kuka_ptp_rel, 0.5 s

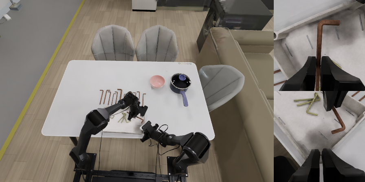R joints 46 86 -15 1 -21 -2, 203 -80 54, 48 50 -72, 72 -69 0, 2. L joints -41 124 -96 -6 65 75, 308 -12 58, -4 -8 -100, -91 42 1, 6. Camera -140 -42 1045, 56 2 -83, 4 -100 0

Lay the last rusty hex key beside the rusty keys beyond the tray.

R: GRIP(2.5)
L: PTP_REL {A1 3.48, A2 -1.36, A3 2.34, A4 -0.25, A5 -0.67, A6 0.91}
L: GRIP(0.0)
